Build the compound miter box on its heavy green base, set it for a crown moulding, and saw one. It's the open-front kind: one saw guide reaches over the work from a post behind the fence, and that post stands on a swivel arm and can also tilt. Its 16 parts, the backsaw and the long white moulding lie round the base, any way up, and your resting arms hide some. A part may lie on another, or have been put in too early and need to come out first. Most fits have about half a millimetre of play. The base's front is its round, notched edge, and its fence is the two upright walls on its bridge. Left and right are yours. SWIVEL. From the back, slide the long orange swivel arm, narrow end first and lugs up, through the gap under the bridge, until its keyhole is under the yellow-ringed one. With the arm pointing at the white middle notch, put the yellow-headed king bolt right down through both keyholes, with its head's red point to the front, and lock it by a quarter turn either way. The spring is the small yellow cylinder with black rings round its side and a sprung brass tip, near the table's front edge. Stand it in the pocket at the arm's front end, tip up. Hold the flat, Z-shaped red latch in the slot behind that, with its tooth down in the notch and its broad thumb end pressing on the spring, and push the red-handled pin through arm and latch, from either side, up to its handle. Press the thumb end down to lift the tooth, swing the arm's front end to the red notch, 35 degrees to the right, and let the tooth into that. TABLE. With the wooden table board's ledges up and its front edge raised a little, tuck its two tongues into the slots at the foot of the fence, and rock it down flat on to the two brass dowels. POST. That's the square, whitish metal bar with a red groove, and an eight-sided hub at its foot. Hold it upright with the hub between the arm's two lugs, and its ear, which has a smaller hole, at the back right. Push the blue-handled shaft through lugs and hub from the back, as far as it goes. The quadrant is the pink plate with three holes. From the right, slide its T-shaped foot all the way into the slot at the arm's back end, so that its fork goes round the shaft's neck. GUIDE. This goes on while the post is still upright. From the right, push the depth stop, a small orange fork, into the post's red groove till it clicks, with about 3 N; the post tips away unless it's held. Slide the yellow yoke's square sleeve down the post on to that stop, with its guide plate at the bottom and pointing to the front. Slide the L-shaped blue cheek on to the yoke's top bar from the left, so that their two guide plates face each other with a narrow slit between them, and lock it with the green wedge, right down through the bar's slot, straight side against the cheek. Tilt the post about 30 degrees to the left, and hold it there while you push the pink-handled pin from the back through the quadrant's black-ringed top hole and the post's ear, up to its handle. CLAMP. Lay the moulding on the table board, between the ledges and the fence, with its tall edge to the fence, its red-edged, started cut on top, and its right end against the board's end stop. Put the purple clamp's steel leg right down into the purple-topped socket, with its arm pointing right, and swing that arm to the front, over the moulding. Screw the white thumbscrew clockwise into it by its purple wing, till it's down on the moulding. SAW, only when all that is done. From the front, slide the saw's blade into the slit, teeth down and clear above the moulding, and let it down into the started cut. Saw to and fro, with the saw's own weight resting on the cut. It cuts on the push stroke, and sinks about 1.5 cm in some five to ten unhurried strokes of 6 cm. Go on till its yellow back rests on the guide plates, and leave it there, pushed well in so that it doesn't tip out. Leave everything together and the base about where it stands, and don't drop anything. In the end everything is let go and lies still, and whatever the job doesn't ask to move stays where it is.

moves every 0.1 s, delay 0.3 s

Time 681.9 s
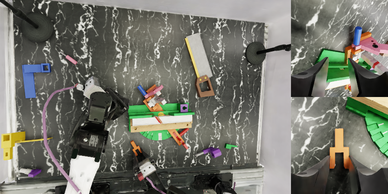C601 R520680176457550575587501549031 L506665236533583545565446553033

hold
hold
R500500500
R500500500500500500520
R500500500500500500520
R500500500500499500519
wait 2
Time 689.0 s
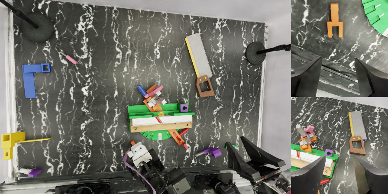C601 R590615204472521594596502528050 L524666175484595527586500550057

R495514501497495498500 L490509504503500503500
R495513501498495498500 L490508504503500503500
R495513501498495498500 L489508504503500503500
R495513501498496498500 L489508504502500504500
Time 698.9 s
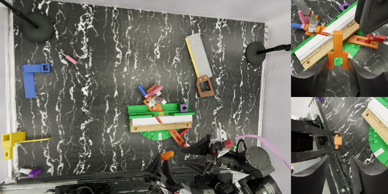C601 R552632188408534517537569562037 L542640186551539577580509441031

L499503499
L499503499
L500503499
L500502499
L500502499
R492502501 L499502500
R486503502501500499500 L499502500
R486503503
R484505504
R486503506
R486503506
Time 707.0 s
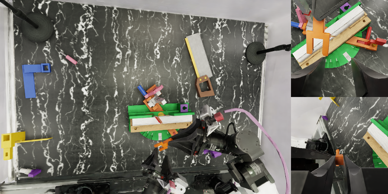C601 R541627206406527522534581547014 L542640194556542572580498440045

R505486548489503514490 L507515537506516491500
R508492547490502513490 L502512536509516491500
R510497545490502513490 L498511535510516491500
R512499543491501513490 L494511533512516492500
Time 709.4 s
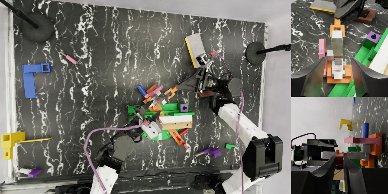C601 R557658247403500525500600502013 L539651230580514559560497420045

R494512497 L499502500
R494510498 L499502500
R495508499 L499502500
R496508500 L499502500
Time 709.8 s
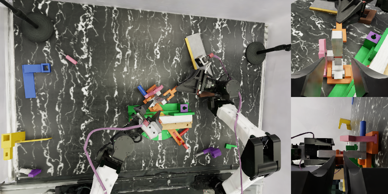C601 R557660246403500525500600501014 L539651230580514559560497420045

R496508500 L499502500
R496508500 L499502500
R497507501 L499502500
R498505502 L499502500
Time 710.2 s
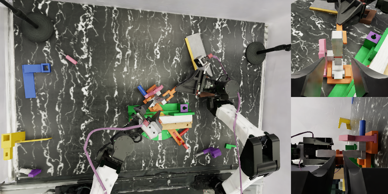C601 R557660245403500525500600501014 L539651230580514559560497420045

R499502503 L499502500
R500500503 L499502499
L499502499
hold
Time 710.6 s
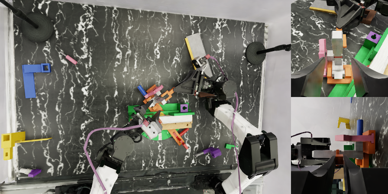C601 R556662245403500525500600500014 L539651230580514559560497420045

L500502499
L500502499
L500502499
L506503504
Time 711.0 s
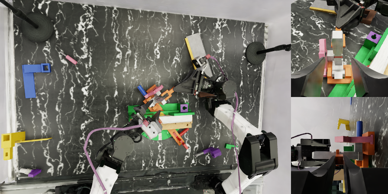C601 R556662246403500526500600500014 L539651230580514559560497420045

L511504509
L512503510
L514498512
L514493510
L516492509
L514494506
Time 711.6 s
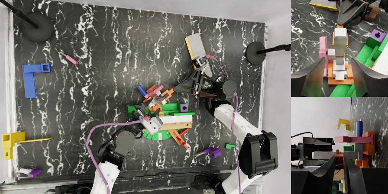C601 R556662246403500526500600500014 L539655232579517560561496421045

L513495505
L512495505
L514494506
L515494506
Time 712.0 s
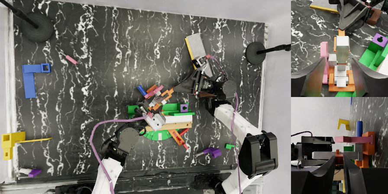C601 R556662246403500526500600500014 L542655235579516560561497421045

L513494505
L510494503
L508493501
L507493501
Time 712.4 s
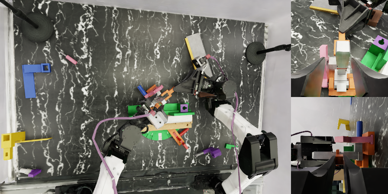C601 R556662246403500526500600500014 L544655236579516560561497421045

L507493500
L507493500
L505496500
L502498500
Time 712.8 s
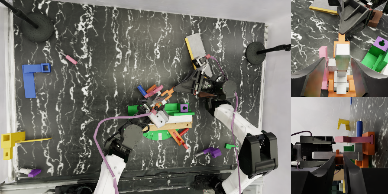C601 R556662246403500526500600500014 L545654237579515560561497421045

hold
hold
L499500500500500500460
L499501500500500500460
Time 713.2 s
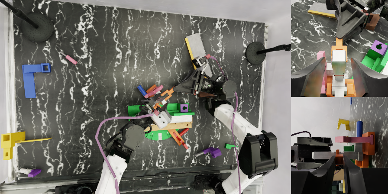C601 R556662246403500526500600500014 L546653236579514559560497420045

L500500500500500500467
L499500501500500500483
L499500501501500500483
L499500501501500500483
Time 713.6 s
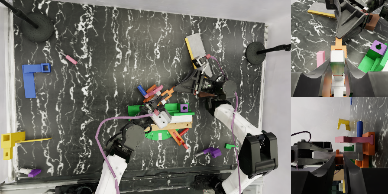C601 R556662246403500526500600500014 L546653236579515559560496420018

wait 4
R498500498
R495500497
R495500497
R496500497
R497500498
hold
hold
hold
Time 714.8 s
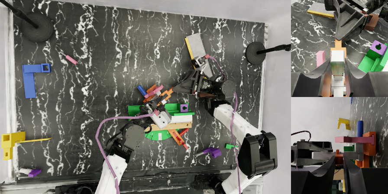C601 R555662245403500525500600500014 L546653236580514559560496420018

hold
hold
hold
hold
R501498499
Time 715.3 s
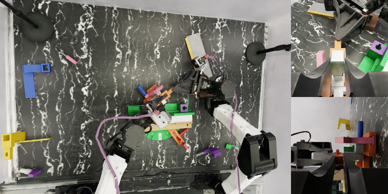C601 R554662245403500525500600500014 L546653236580514559560496420018

R500497500
R500497500
R500497500
R500497500
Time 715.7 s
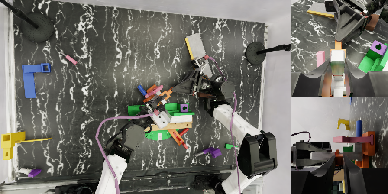C601 R554663245403501526500600499014 L546653236580514559560496420018

R500497500
R500497500
R500497500
R500497500
R500497500
R500497500
R500497500
R500497500
R500497500
R500498500
R500498500
R500498500
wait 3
R500500499
R499500498
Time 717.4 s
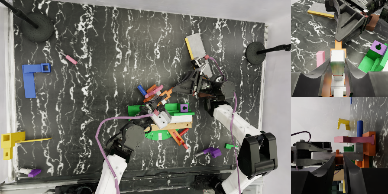C601 R554662245403500526500600500014 L546653236580514559560497420018

R499500498
R498500499
R497500500
R497501500
R498501500
R498502499
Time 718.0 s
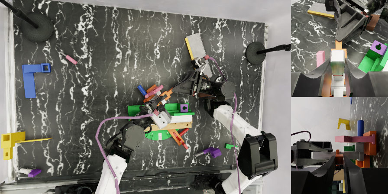C601 R554662244403500525500600500014 L546653236580514559560497420018

R498502498
R498502497
R497502498
R496501498
R496501498
R497502498
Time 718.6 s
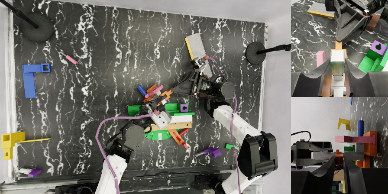C601 R554662244403500526500600500014 L546653236580514559560497420018

R497502498
R497502498
R497502498
R497502499
R497502499
R498502499
R498502499
R498501499
R498501499
R498501499
R498501499
R498501499
R499501499
R499501500
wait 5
R496501497
R492501494
R490501493
R488501491
R487500490
R490500491
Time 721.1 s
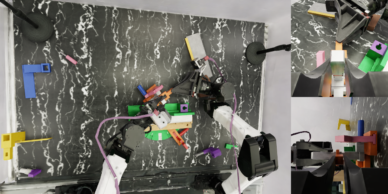C601 R554662244404501527500600499013 L546653236579514559560497420018

R499500496501501500490
R498500496
R497500495
R499500497
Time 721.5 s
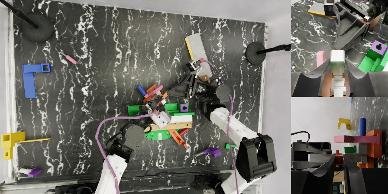C601 R549662241403501526500600499013 L546653236579514559560497420018

R499500497
R499500497
R499500497
R499500497
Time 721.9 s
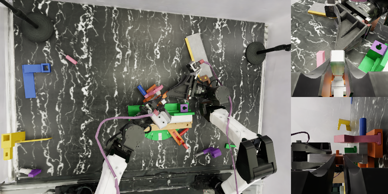C601 R549662241404501527500600499013 L546653236579514559560497420018

R499500498
R499500498
R499500498
R499500498
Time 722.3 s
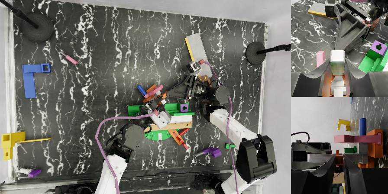C601 R549662241404501528500600499013 L546653236579514559560497420018

R499500498
R499500498
hold
R499500499
R500500500
R500500500500500500520
R500500500500500500520
R500500500500500500518
R507500505
R515499511498504500500
R515499511499504500500
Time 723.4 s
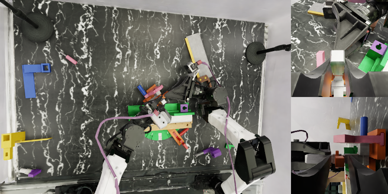C601 R543662238403501523501600501032 L546653236580514559560497420018

R513500509499503500500
R514500507
R513499504
R513499503
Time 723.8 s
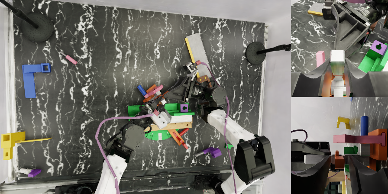C601 R547662240404501526501600501032 L546653236580514559560497420018

R510500502
R509500502
R507499501
R507499501
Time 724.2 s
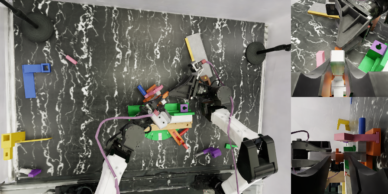C601 R552662241404501527501600501032 L546653236580514559560497420018

R508500502
R508499503
R506499503
R503500502
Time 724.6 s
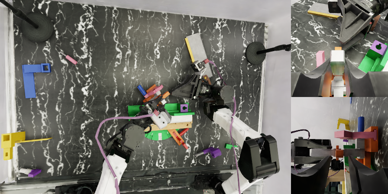C601 R554662241404500527501600501032 L546653236580514559560497420018

hold
hold
R498499502
R498499502
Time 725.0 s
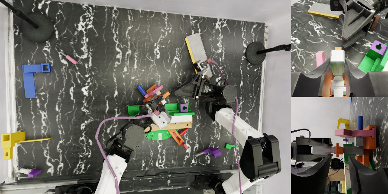C601 R556662242404501527501600501032 L546653236580514559560497420018

R499499502
R499499502
hold
hold
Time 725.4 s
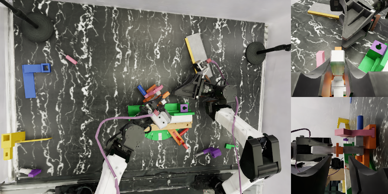C601 R556662242404501527501600500032 L546653236580514559560497420018

hold
R499502500
R499502500
R499502500
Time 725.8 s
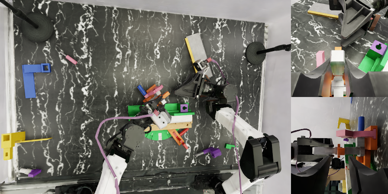C601 R556661242404500526501600500032 L546653236580514559560497420018

R499502499
R499503499 L500499500
R499502499 L500499500500500500519
R500502500 L500499500500500500519
R500502500 L500499500500500500517
R500502500 L501498500
R500502500 L501497500
R500502500 L501497500
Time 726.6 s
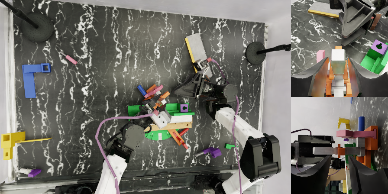C601 R556661242404500526500600500032 L546654236579515559561497420035

R500502500 L501497500
R500502500 L495496495
L490495491
L487494488
L488493488
L488489490
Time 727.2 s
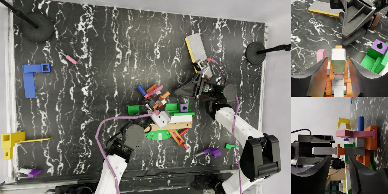C601 R556662242404501526501600500032 L546654236579515559561497421035

L490490490
L490494489
L490493489
L491493490
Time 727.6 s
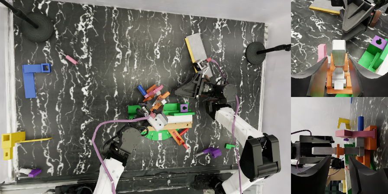C601 R556662242404501526501600500032 L542654234578516560561497421035

L490492490
L492493491
L495493492
L497494494
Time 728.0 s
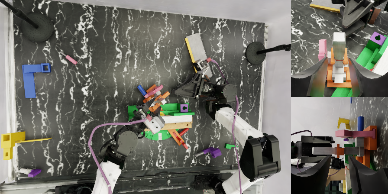C601 R556662242404501526501600500032 L540653232578516560561496421035

L498495495
L498495495
L498495495
L498495496
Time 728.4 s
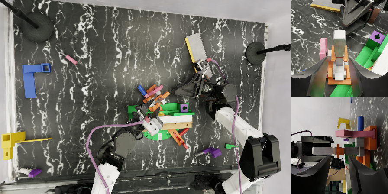C601 R556662242404501526501600500032 L539653232578516560561496421035

L499495498
L500496500
hold
hold
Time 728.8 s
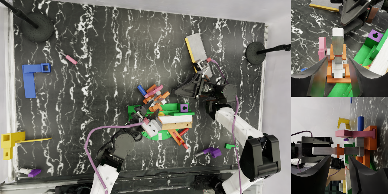C601 R556662242404501526501600500032 L538652230579515559560497420035

hold
hold
hold
L490496498497497500500
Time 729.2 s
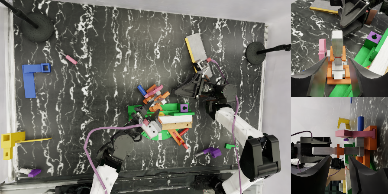C601 R556662242404501526501600500032 L538651230580514559560497420035

L480491496494495500500
L470493498487489500495
L466499502482485499495
L467513505475482499500
L468526507471480499500
L468528509470478499500
L469521510473477498500
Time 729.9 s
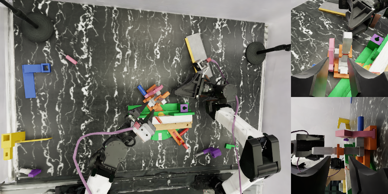C601 R556662242404501526501600500032 L530645231574516565567491426031

L469515511476476497500
L468513510477475497500
L467513509477474497500
L466513507478474498500
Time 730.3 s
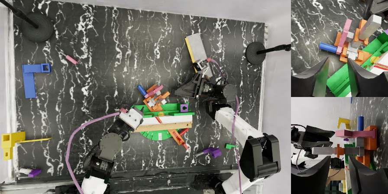C601 R556662242404501526501600500032 L520654234561534572579475444031

L465513505478473498500
L464514503479473498500
L464514501480472499500
L463514499480471499500
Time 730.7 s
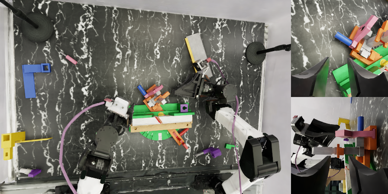C601 R556662242404501526501600500032 L511658237545547575588466468031

L463514497481471500500
L461514496481471500500
L460515493481470501500
L459515491481470502500
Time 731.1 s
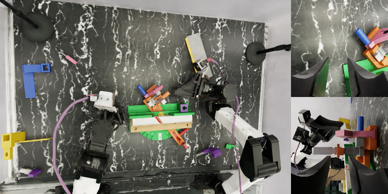C601 R556662242404501526501600500032 L501662237528560575592462496031

L459516489482469502500
L459517486482469503500
L457518484482469504500
L457518482482469505500
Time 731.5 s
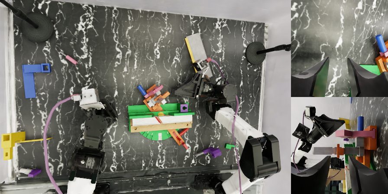C601 R556662242404501526501600500032 L490665237510570571590463523031

L456517480482469506500
L456516477483468507500
L455514475483468509500
L455512473484468510500
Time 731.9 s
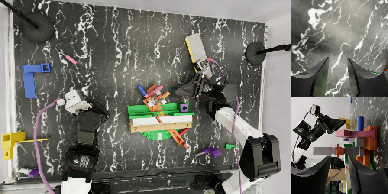C601 R556662242404501526501600500032 L478668233492578562581469550031

L454509471484468511500
L453508468484469512500
L453505466484469513500
L453504464485469514500
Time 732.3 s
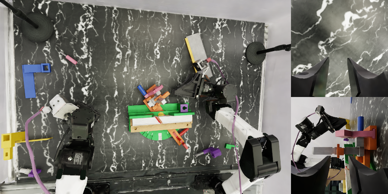C601 R556662242404501526501600500032 L466671228473583548566479572031

L453502462485469516500
L453500460485470518500
L452497459485471519500
L451494458485472521500
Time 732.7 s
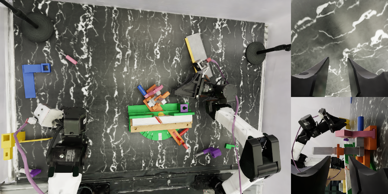C601 R556662242404501526501600500032 L454672221457585531546491588031

L450492457486473522500
L450491457486475523500
L460492464488481519500
L463494468488485518500
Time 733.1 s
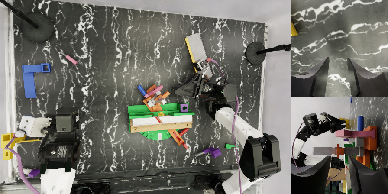C601 R556662242404501526501600500032 L442671213441580512522502598031

L466495472489488516500
L467497473489490515500
L469498474489491514500
L478499476489494512500
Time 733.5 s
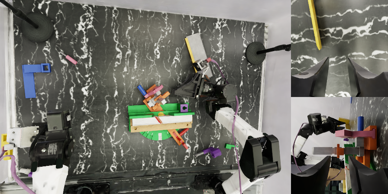C601 R556662242404501526501600500032 L432670207432573498505507600031

L482502478489496510500
L484505479489497508500
L483505481489498508500
L483505482490498508500
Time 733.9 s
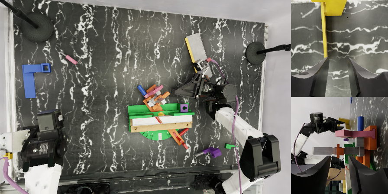C601 R556662242404501526501600500032 L426670204428569493498508600031

L484505483490499507500
L485505483489500507500
L486504484489500507500
L489503485489500507500
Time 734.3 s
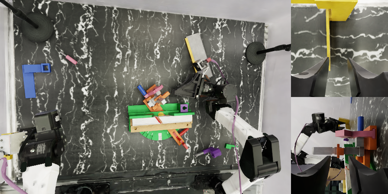C601 R556662242404501526501600500032 L423671202427568491495508600031

L491502486490500506500
L492502485489500506500
L493501485489500506500
L493501484489500506500
